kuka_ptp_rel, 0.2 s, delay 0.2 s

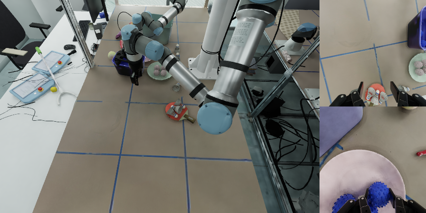R joints 42 -49 73 -79 118 21, 573 -184 35, 0 0 -100, 60 -80 0, 53. L joints -67 -106 -117 -72 -136 -21, 501 444 297, -2 -7 -100, -22 -97 7, 69. Camera 369 1119 988, 0 -58 -82, -100 -2 1

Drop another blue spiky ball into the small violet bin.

R: PTP_REL {A1 1.58, A2 0.53, A3 4.71, A4 -5.87, A5 0.91, A6 -1.45}
R: GRIP(12.1)
L: GRIP(70.1)
